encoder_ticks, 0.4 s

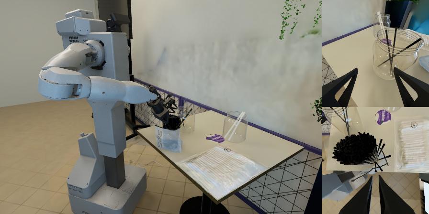R joints -71 -66 94 120 -78 -46 -4, 492 -153 214, 27 42 -87, 79 -61 -5, 15. L joints -32 4 2 -125 4 26 0, 439 242 134, 92 -1 -39, -1 -100 0, 89. Camera 816 -1125 675, -32 88 -34, 94 34 0
1236,1293,3118,3409,1157,1528,2008,15,1687,2088,2075,627,2093,2347,2052,89

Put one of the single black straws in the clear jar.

1245,1324,3118,3390,1153,1534,1985,16,1687,2088,2075,627,2093,2347,2052,89
